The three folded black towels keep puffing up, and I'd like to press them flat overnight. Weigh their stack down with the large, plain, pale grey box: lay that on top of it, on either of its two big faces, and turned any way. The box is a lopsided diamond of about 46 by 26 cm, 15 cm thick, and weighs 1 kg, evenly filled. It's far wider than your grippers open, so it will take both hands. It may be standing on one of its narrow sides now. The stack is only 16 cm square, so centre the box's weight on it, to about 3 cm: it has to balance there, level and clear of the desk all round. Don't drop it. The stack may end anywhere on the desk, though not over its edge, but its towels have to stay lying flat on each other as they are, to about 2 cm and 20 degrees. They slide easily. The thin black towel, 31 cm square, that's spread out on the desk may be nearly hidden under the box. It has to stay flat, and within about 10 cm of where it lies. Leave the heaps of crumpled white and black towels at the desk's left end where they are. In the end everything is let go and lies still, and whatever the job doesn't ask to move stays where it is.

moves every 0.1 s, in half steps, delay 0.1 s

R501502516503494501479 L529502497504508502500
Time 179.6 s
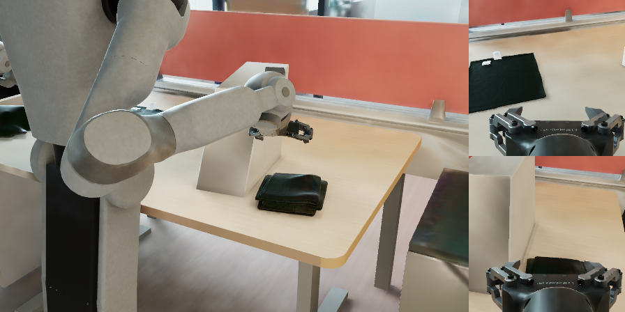C522 R529606532520558579597501475102e450564409 L381602618557557559570502429102e306556490

R501504533507488503479 L560506493511518505500
R502504528507490503484 L555502492508516502500e475492531
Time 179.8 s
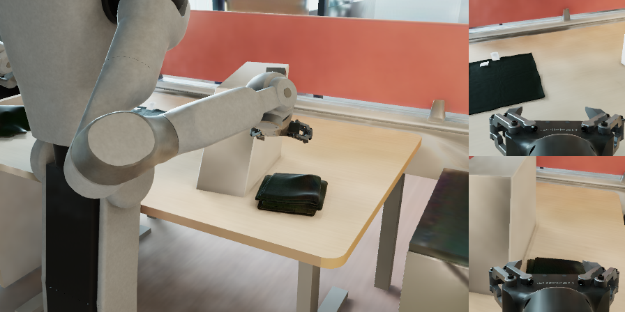C522 R529606535517556581598502478086e452565409 L386603618559556557566506425102e305556492

R501504526507492503475e545494492 L554502490507516503500e471490536
R499504534507490503479e557494491 L563506489511518505500
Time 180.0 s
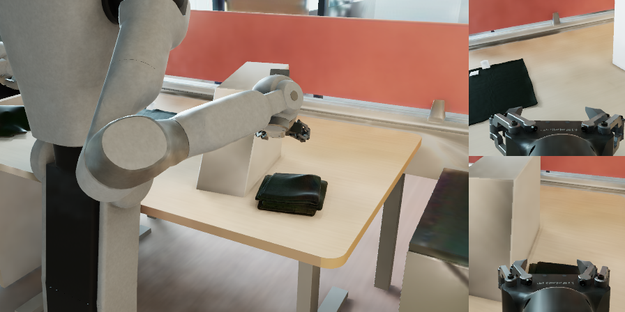C522 R529606537514554583598503481077e457566409 L390603617561556556562509422102e302556496

R500510536506486501485 L577504489512522504500
R501508538507486503476 L577504489511522505500
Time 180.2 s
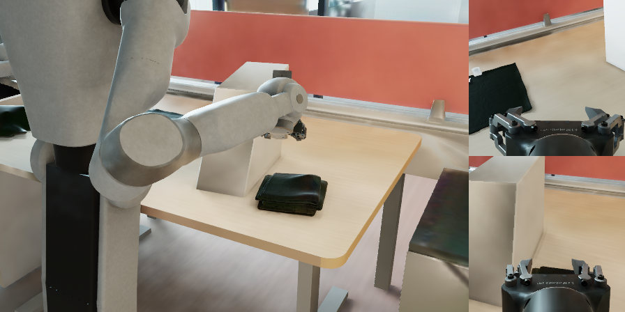C522 R529607542509552585599504487059e463566409 L400604616566554553554515417102e300557502

R501506540508486504479 L574504492511522505500
R501504540509486503485 L573506490509520503500e479510569
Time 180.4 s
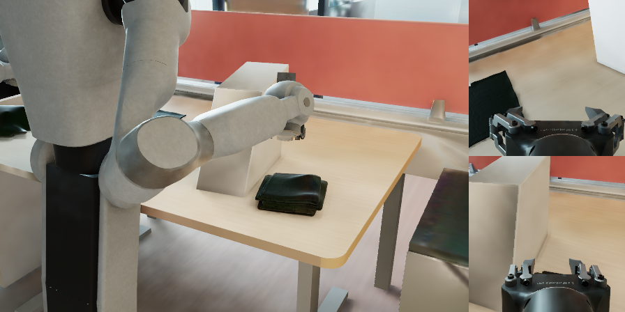C522 R529607546504550587599506492044e468568411 L408604615569553550548519414102e298559509

R502506539509486503475e559502509 L573506490512520504500e481510575
R502508539507488503478e562500509 L573510490513522506500
